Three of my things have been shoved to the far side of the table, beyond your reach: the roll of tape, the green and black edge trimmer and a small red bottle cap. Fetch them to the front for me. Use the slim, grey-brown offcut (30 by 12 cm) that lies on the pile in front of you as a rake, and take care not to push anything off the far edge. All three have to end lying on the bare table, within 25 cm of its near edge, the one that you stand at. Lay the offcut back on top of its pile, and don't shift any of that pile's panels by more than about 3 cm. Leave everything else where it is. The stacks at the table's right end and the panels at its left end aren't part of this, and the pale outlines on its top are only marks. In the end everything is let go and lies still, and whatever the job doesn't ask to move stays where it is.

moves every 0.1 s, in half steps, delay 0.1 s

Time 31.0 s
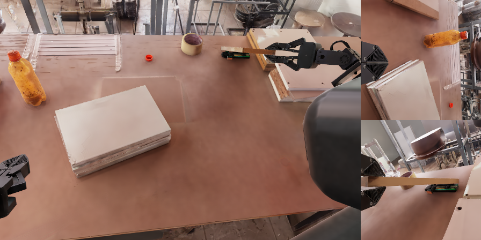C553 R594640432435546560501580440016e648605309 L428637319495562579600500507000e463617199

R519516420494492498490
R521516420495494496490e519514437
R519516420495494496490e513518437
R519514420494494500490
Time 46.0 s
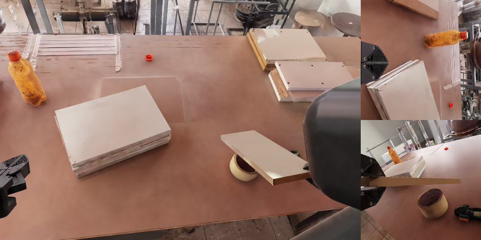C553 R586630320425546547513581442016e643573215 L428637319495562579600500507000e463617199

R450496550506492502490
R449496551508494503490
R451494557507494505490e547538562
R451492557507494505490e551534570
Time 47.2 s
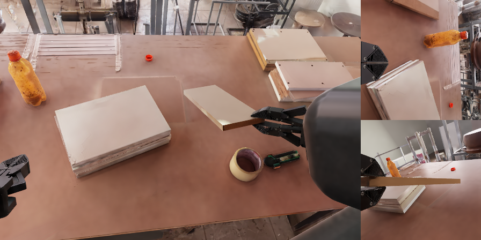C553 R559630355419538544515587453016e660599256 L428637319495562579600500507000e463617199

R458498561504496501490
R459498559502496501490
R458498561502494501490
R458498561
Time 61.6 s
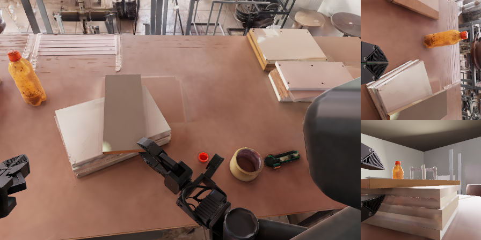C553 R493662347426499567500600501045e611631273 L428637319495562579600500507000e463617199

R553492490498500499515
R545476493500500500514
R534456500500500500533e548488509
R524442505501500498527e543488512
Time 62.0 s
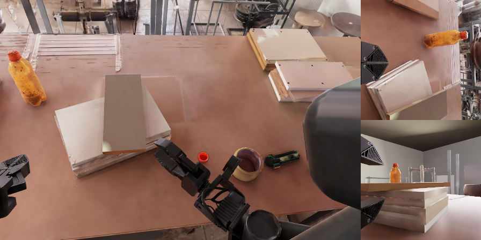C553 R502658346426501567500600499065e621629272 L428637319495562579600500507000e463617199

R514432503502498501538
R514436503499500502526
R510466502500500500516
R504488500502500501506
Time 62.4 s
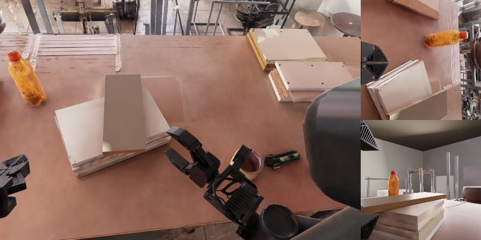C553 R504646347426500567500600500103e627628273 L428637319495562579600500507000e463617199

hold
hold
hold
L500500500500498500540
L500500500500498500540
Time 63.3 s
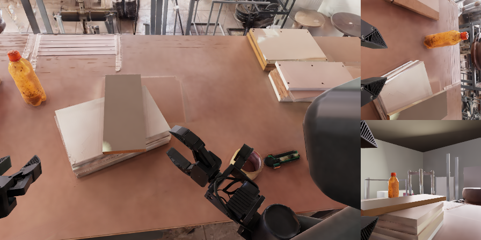C553 R504646347426500567500600500103e627627273 L428637319494562578600500507064e463618200

L500500500500500500539
L500500500500500500526
L500500500500500500514
hold
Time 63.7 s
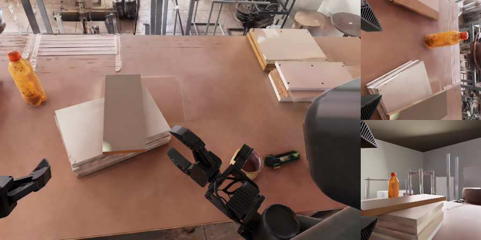C553 R504646347426500567500600500103e628627273 L428637319494562578600500507103e463618200

hold
hold
hold
hold
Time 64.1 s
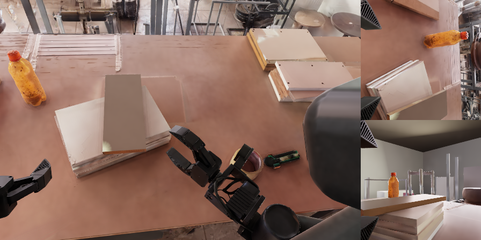C553 R504646347426500567500600500103e628627273 L428637319494562578600500507103e463618200

hold
hold
hold
hold
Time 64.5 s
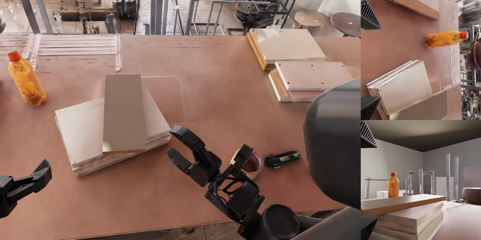C553 R504646347426500567500600500103e628627273 L428637319494562578600500507103e463618200

hold
hold
hold
hold
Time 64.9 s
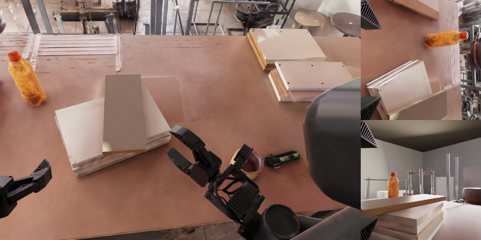C553 R504646347426500567500600500103e628627273 L428637319494562578600500507103e463618200

done
